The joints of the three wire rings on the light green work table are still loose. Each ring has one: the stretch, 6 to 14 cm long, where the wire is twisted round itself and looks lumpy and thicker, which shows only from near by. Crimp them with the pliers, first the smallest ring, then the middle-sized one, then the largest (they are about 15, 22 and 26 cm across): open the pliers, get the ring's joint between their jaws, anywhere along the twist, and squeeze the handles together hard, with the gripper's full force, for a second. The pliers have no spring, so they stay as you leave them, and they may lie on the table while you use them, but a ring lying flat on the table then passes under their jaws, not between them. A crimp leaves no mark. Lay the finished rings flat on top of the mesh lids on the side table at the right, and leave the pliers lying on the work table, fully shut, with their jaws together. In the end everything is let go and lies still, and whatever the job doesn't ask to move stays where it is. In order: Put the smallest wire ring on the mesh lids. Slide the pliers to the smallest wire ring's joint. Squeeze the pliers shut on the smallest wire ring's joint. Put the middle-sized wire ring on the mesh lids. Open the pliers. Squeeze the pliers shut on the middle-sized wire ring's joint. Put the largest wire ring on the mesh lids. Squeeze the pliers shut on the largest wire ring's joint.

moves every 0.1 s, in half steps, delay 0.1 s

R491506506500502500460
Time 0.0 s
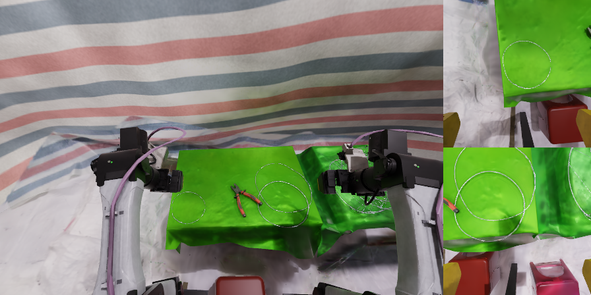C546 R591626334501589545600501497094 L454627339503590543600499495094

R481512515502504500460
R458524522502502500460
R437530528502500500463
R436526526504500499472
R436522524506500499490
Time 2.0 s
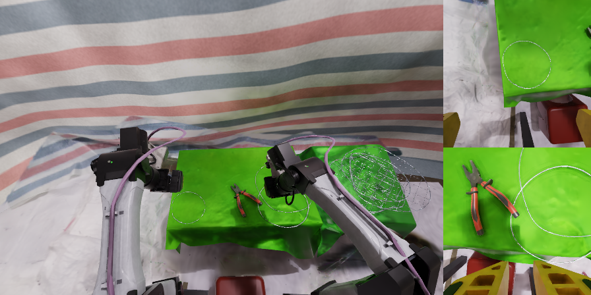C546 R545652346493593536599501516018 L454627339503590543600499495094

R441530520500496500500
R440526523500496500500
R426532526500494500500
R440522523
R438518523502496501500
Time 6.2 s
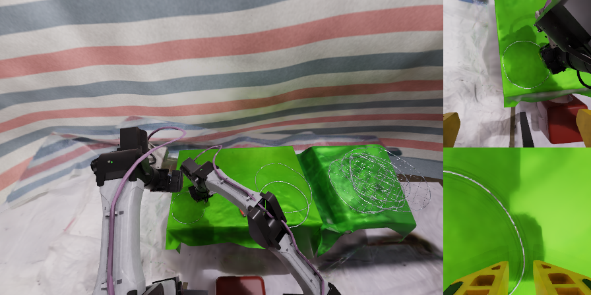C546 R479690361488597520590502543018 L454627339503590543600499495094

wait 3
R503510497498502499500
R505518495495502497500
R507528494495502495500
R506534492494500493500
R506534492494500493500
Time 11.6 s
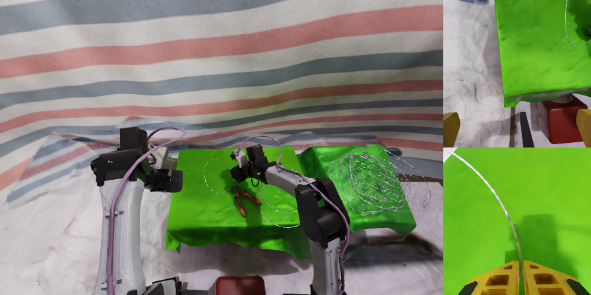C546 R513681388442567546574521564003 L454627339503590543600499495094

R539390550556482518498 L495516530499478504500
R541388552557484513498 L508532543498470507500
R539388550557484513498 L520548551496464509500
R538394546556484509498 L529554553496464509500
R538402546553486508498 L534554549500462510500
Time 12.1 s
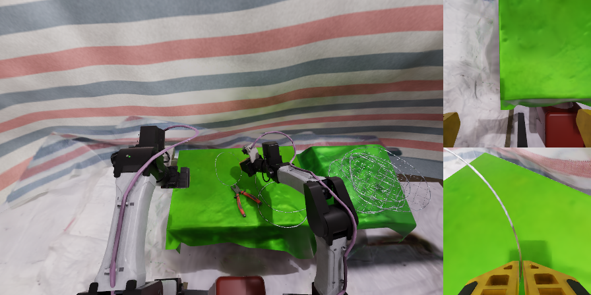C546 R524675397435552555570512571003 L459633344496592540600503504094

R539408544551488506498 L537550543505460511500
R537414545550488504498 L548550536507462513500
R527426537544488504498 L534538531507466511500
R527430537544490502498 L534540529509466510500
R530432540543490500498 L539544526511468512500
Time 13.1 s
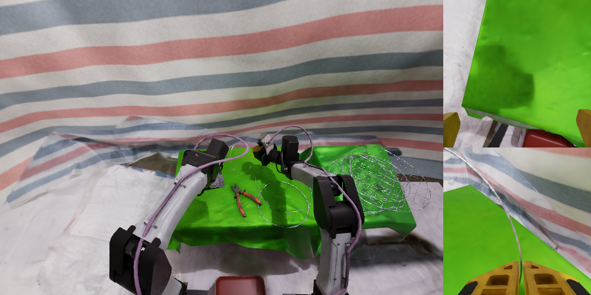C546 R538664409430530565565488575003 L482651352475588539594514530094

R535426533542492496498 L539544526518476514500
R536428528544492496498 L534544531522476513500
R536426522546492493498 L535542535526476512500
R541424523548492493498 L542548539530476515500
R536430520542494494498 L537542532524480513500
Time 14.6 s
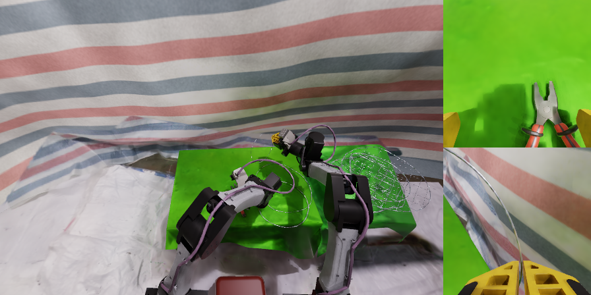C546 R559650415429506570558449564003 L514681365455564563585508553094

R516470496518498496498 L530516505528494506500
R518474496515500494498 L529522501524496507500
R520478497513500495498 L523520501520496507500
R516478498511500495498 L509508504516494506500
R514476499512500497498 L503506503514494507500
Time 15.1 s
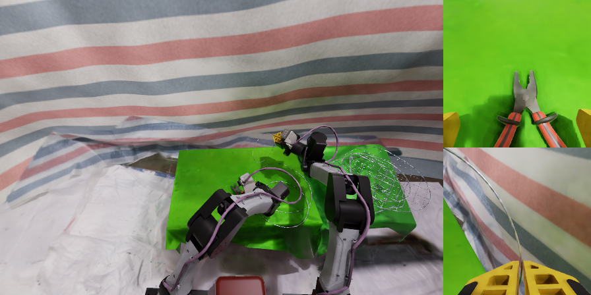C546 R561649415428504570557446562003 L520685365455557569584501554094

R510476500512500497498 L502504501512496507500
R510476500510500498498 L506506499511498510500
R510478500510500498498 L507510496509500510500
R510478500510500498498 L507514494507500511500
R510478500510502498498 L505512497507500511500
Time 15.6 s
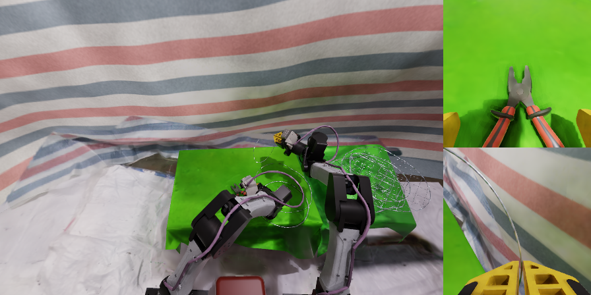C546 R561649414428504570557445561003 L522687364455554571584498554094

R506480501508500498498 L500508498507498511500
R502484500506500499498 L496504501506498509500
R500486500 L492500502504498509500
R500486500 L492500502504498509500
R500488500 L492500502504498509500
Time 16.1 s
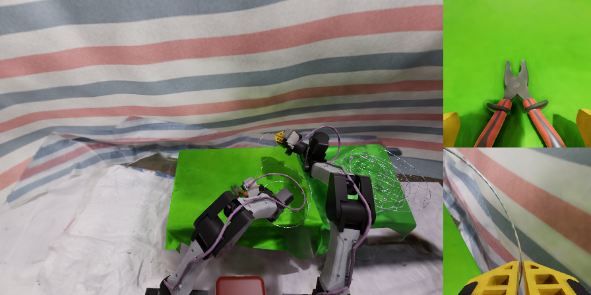C546 R562648414428502570557443560003 L524688363456554572584498554094

R500488500 L492500502504498509500
R500488500 L492500502504498509500
R500488500 L496502501502498508500
R500488500
R500490500
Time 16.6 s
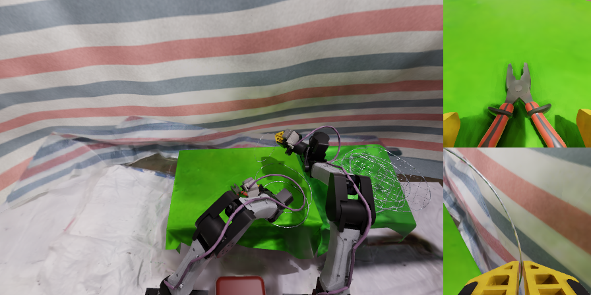C546 R562648414428502570556443560003 L523688364453550573584500555094

R500492500
R500492500
R500494500
R500494500
R500496498
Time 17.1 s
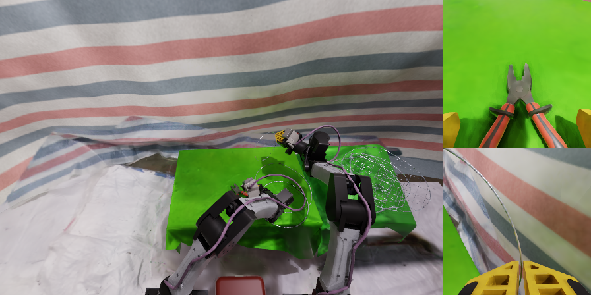C546 R562647415428502570556443559003 L523688364452550572584501555094

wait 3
L503508503501500498500
L505516505503500495500
L505526505
L503532503
R500504500 L500534502
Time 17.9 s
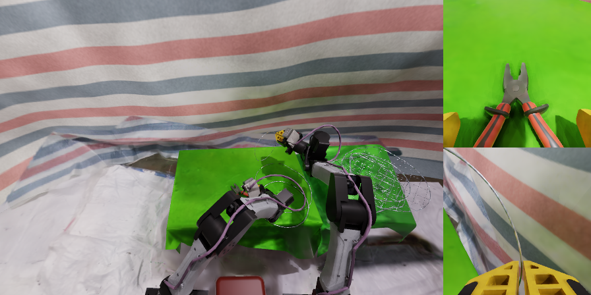C546 R562646415428501570556442559003 L524689364453550573584499555094

R500504500 L496532499
R500504500 L495528497
R500504500 L493528496497500503500
R500504500 L491530496
L491532496
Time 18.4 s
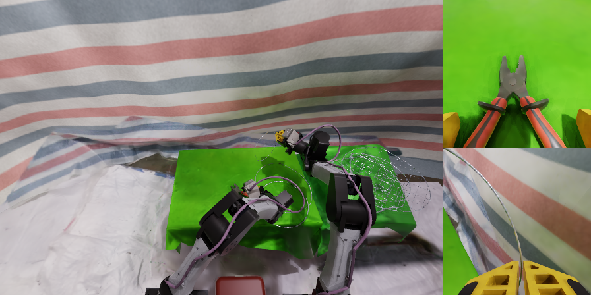C546 R562646415428501570556442559003 L524693365453550573584499555094

L491526496
L491520496
L491516496
L491514496
L491514496
L491514496
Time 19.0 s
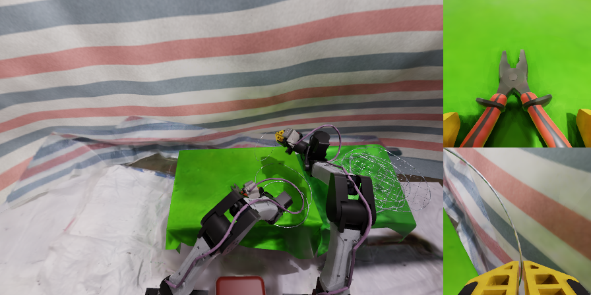C546 R562646415428501570556442559003 L524695365453550573584499555094

L493512498
L496508499
L498508499
L498506499
L500506498
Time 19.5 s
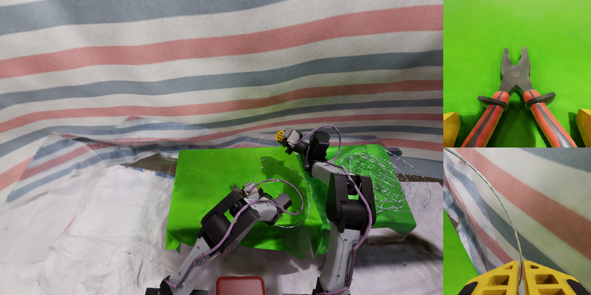C546 R562646415428501570556442559003 L524696364453549573584499555094

L500504498
hold
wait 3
L500502498498500500460
L500502498498500500460
L500500498498500500460
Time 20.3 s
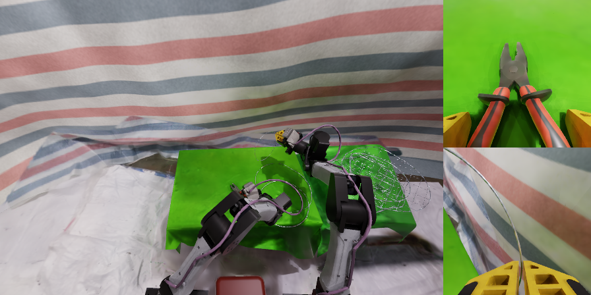C546 R562646415428501570556442559003 L523696364453550573584499555066

L500498500500500500460
L500498500500500500460
L502498500500500500460
L500498500500500500460
hold
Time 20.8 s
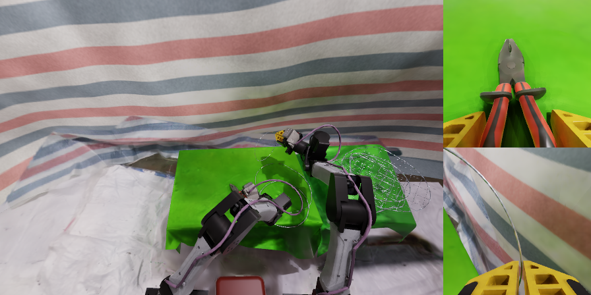C546 R562646414428501570556442559003 L523696364453550573584500555052

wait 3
L500490500498500500490
L501482498496502501490
L503472503488506495490
L505464511483510488490
L501460522474518477490
L497460532472524468490
L493460539477532464490
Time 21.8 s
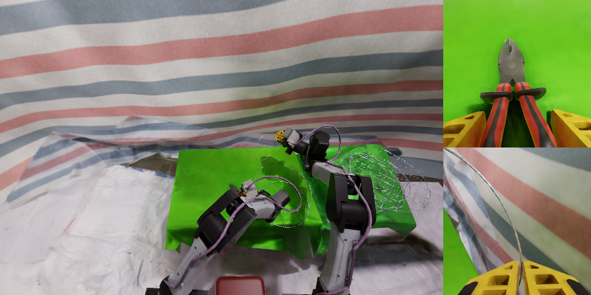C546 R562646414428502570556442559003 L522696364457559568586504551052

L498460542481540463490
L506464542487548464490
L514464540494554465490
L516464539500560465490
L515462538507562468490
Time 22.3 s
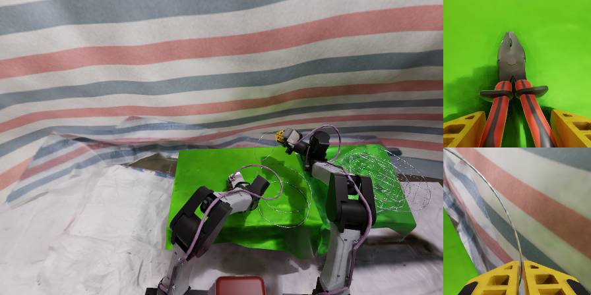C546 R562646414428502570556442559003 L515694368480575563595498533052

L515460538513564470490
L513456536518566473490
L513452536525566477490
L511446536530566480490
L509442537537566483490
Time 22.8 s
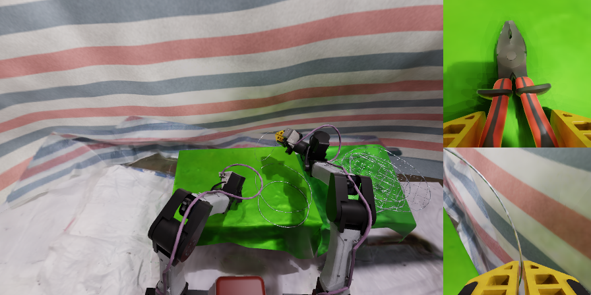C546 R562646414428502570556442559003 L509696370509578561599488501052

L505442538539564484490
L499442539545562489490
L495442538547560491490
L493444532550558494490
L492442529552556496490
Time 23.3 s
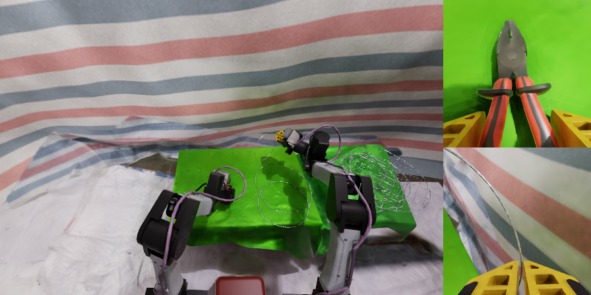C546 R562646414428502570556442559003 L505696372534571562593484467052

L493442524557554497490
L493440522561552498490
L497450521557542497490
L499460523550534496490
L501466522544526496490
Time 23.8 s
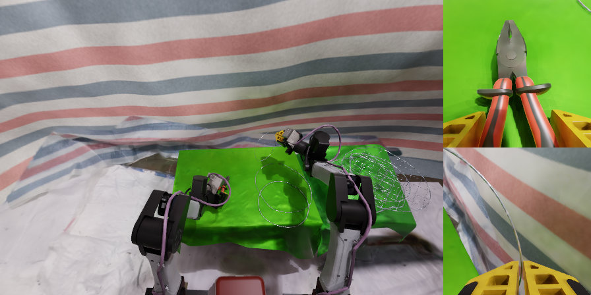C546 R562646414428502570556442559003 L500696371550561562581492442052

L503466522536518496490
L502474518528512495490
L500480516522506497490
L499486515518504498490
L497492513514502499490
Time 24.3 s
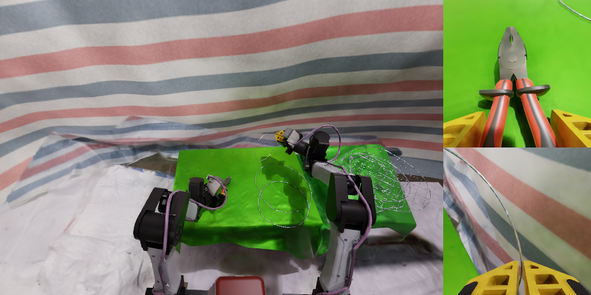C546 R562646414428502570556442559003 L500696371556554563576497435052

L496496511512502497490
L494498510512502497490
L494498508510500498490
L495496505508500498490
L495496505506500499490
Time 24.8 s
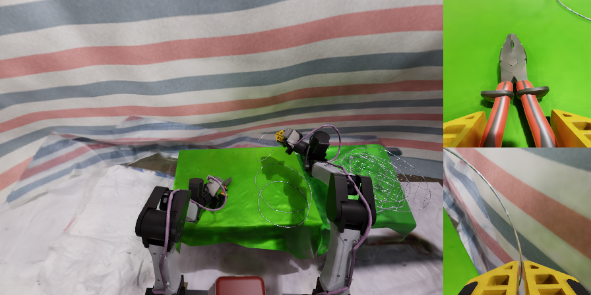C546 R562646414428502570556442559003 L500696372557552564575499434052

L495496505506500499490
L495496505506500499490
L495496505506500499490
L495496505
L495496505
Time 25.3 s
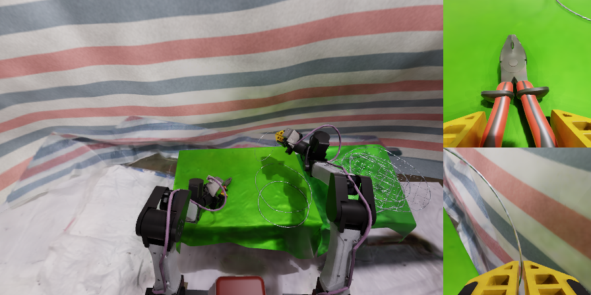C546 R562646414428502570556442559003 L500696372557551564575499434052

L495496503
L497496503
L497498503
L499498502
L499496502
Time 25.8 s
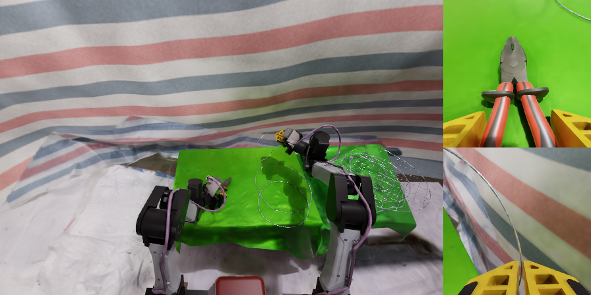C546 R562646414428502570556442559003 L499696372557550565575500434052

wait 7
L500496502500498500514
L500496502
L500496502500500500511
L502496500
L504494499500500498511
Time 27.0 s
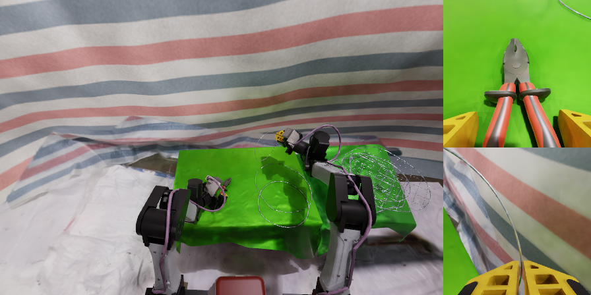C546 R562646414428502570556442559003 L499696373557550565575501434064

L502494500500500500512
L502492493498502499510
L502490489494502499500
L496470482496502499500
L491448480500502500500
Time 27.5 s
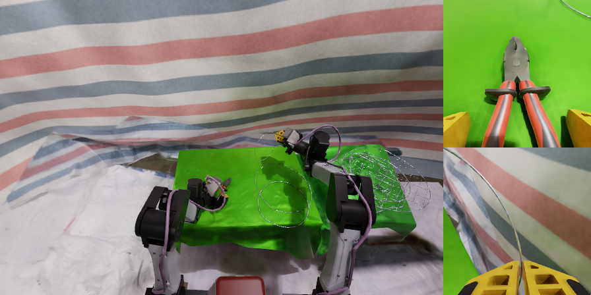C546 R562646414428502570556442559003 L499696372556552564576499435078

L478442468506502499500
L469448458508502498500
L467474448506504499500
L474490451504506499500
L484494459504506499500
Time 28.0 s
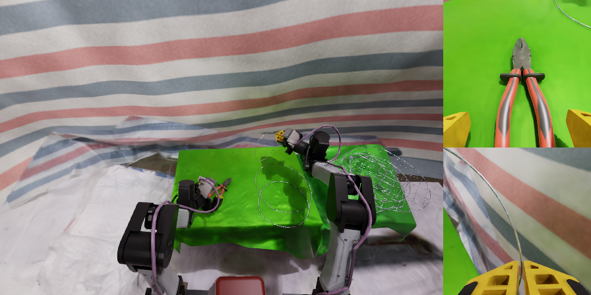C546 R562646414428502570556442559003 L491689365553552567578500438078

L496490474506508499500
L497488480508508498500
L498488484508508498500
L496490482508506498500
L501486487510508498500
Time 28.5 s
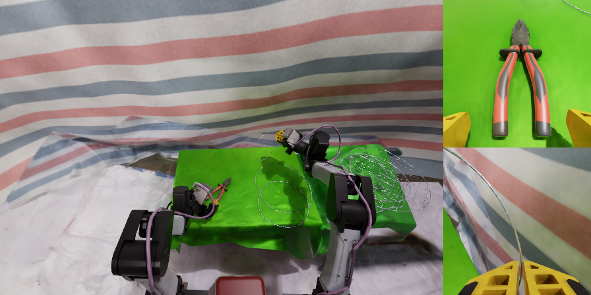C546 R562646414428502570556442559003 L487690360552553566579499439078

L502486491510508498500
L502486493510508498500
L502488493510508498500
L503486495512506497460
L505484497512506497460
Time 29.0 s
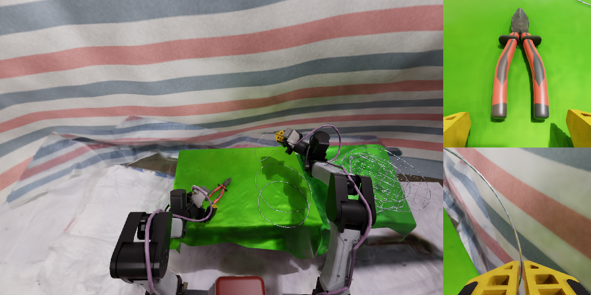C546 R562646414428502570556442559003 L486692357552554566579498439069

L506482501512508497460
L507480504512508497461
L510478506512508497471
L512478505512508497494
L512478505512508497500
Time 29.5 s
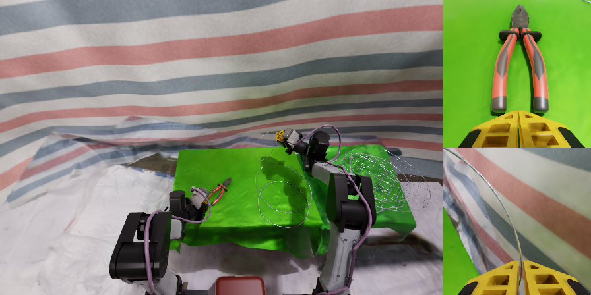C546 R562646414428502570556442559003 L485693356552554566579498439000

L512480505512508497500
L510482506510506498500
L507486504508504498500
L504492501
L502494500
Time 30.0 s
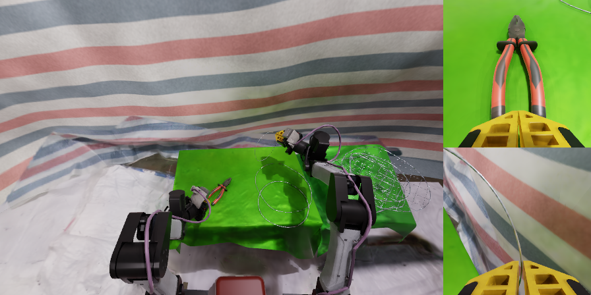C546 R562646414428502570556442559003 L486691357555551567578499437000

hold
hold
L500504498
L500506498
L500504498
L500504498
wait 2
L501506506502500501500
L503508514504498501500
L504518516
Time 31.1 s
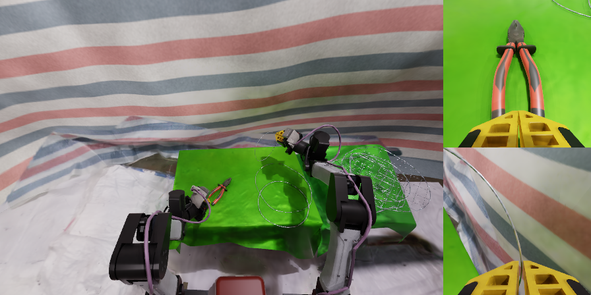C546 R562646414428502570556442559003 L486690357555549567577500436000

L506526515
L505526513498498500500
L504520516
L502516516
L504514518
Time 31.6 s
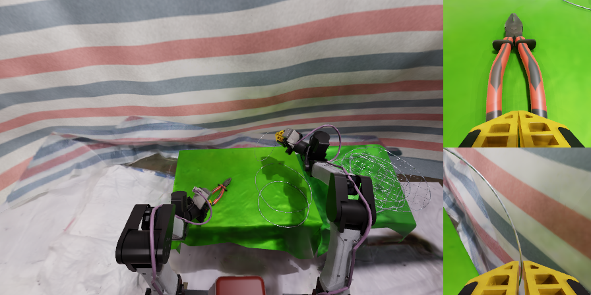C546 R562646414428502570556442559003 L488694358556549567576500435000

L507514519498496500500
L505510519
L500504518
L498502517
L497502515
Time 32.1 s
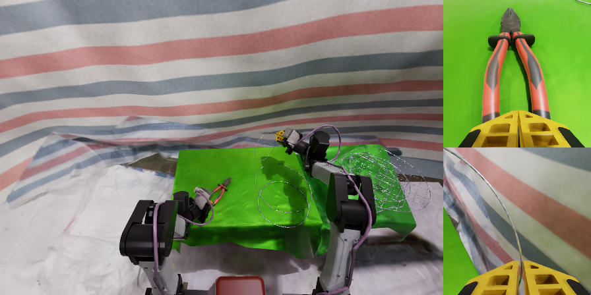C546 R562646414428502570556442559003 L489696359556550566576500435000

L497502515
L497502515
L498502511
L499502506
hold
hold
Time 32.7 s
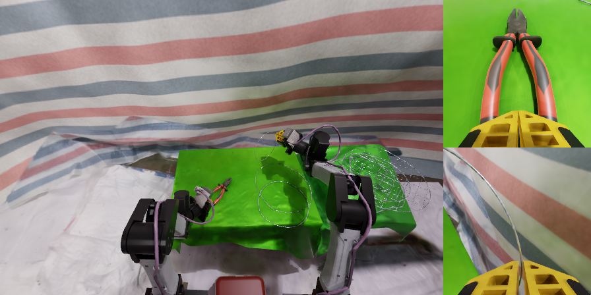C546 R562646414428502570556442559003 L489696360555550567577500437000

hold
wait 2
R486504501501498498498 L500500500500502500518
R472508503503494497498 L500498500500502500518
R446514505505488495498 L500498500500502500530
R422522508507482494498 L501500498500502500517
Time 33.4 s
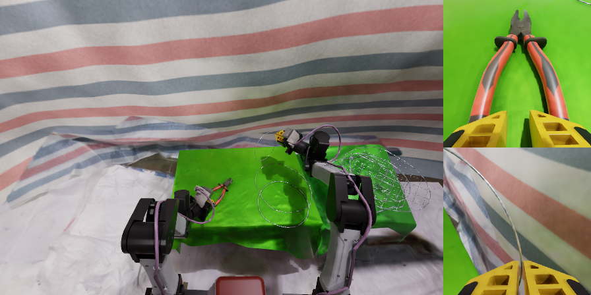C546 R562646414428502570556442559003 L489696361555550567578500437021

R416524510507482494498 L501500496498502500509
R408526512507480494498 L501500496498502500512
R410522511509478494498 L501500496498500500512
R413518513511478493498 L501498498500502500507
R407526508513480493498 L500496498
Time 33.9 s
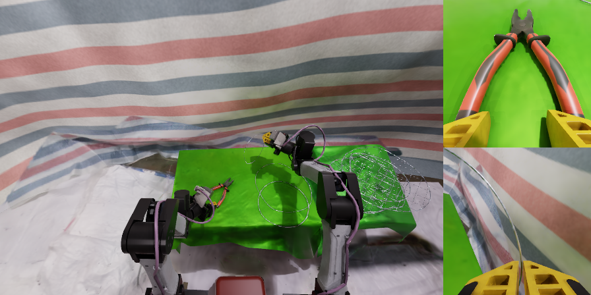C546 R547650416421502561548440564003 L489696361555550567578500437045

R404536504511480493498 L500496498
R418536503511484495498 L502496500
R431546496509488496498 L503492495498500500500
R441556487510490498498 L501490494496500499500
R456546490510494498498 L499490494
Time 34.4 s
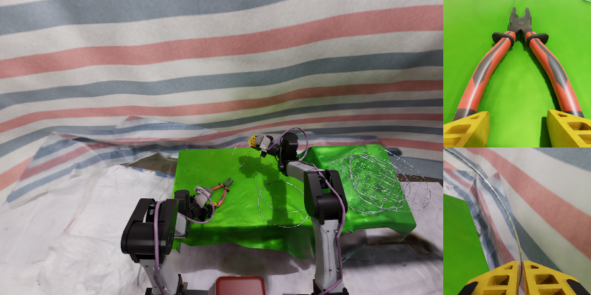C546 R532657416415502553540437567003 L489696360555551566577499436046

R466554486503496497498 L500476502
R471558482500496498498 L502464510502498500500
R478544487 L512462526
R484532494 L521472536
R485522497 L519492528
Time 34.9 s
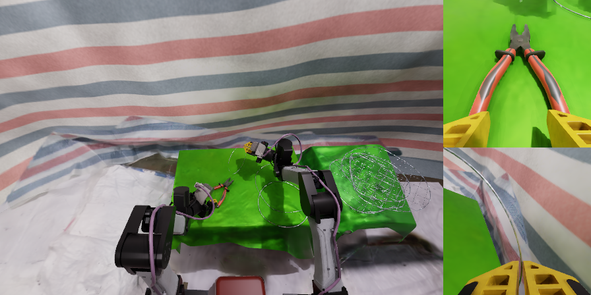C546 R528664413414502550538437568003 L490690362556550566576501435046

R487516499 L514506525496496501500
R487518499 L509518520494494501500
R487518499 L511520522492494502500
R487518499 L511518520494494499500
R492512500 L507514521496494499500
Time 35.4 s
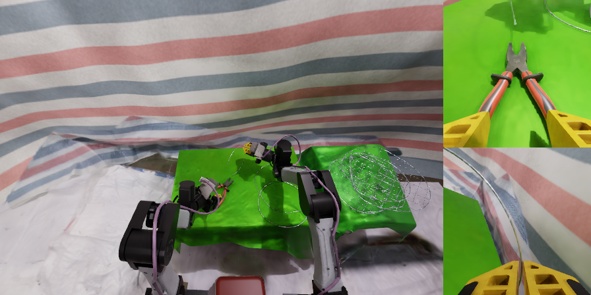C546 R527665413413502550537436567003 L495688366557549566575501434046

R498504500 L502514516496494501500
L504512516496494501540
L506508517498494500540
L507512519498496500530
L501514514496494501510
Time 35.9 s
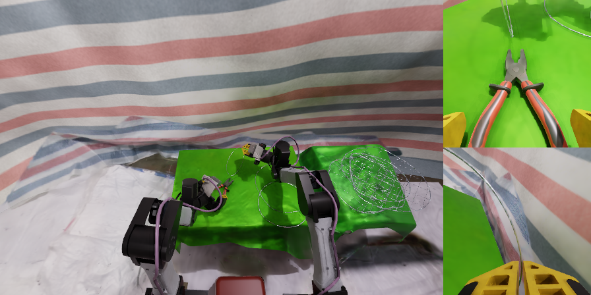C546 R526666413413502550537436567003 L497688368558549565574501433087

L498514511496494501505
L498512509496494501500
L496512507496494501500
L496512507496494501500
L496514507496494501500
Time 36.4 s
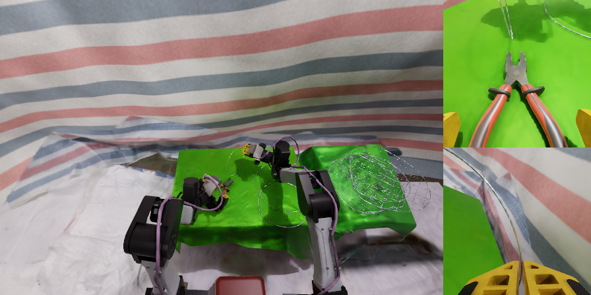C546 R526666413413502550537436567003 L497688369558549565574501433094

L497512505496494501500
L497508503
L499500502
hold
hold
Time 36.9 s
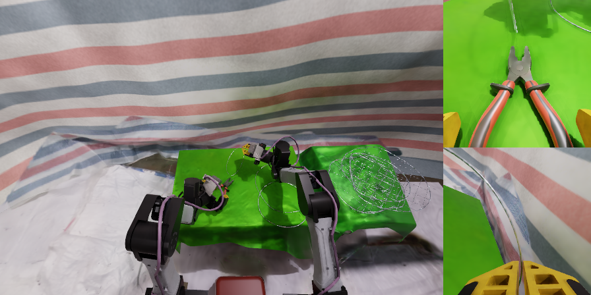C546 R526666413413502550537436567003 L497690370556551566576500435094

hold
hold
R497502495 L506498507504504499500
R495502489498500499498 L511500512506506499500
R490504486496498499498 L516508515506506499500
R487498487 L517512512506506499500
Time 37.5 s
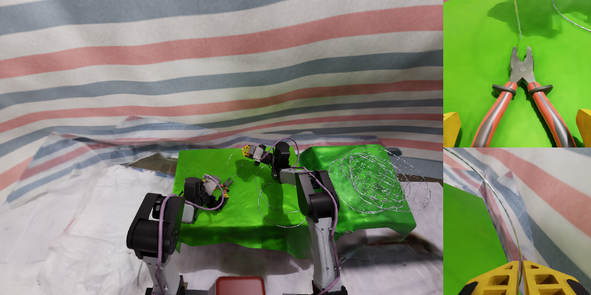C546 R526669412413504550537437569003 L497691371556551566576500435094

R483490490500496500498 L517514510506508499500
R481486490 L513506509506506499500
R476488487 L508504506506506499500
R474492486500494500498 L508502500504504499500
R472496484498494499498 L508506498
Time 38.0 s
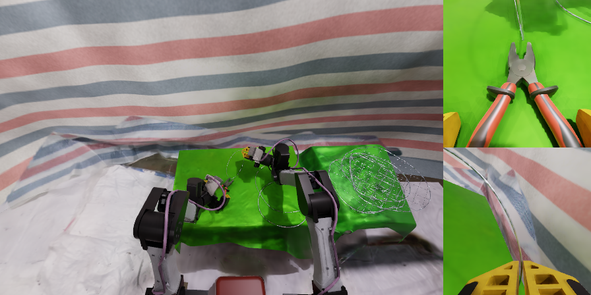C546 R525670411413504549537438569003 L499695373557551565575500434094

R469500483496494499498 L505512497500504500500
R473500484496494499498 L503510497
R478500485496496499498 L503506497
R480500486496496499498
R481500488494496499498
